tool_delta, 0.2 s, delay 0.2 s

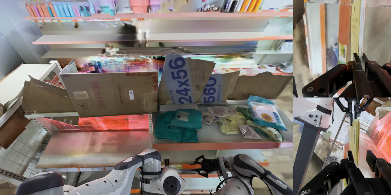R 299 936 267, -100 8 -5, -8 -41 91, 30. L 130 906 247, 10 90 43, -8 -42 90, 8. Camera 1085, 0 72 70, 100 0 0

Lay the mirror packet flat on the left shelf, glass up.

R485495385484484490501 L612538518484510477492
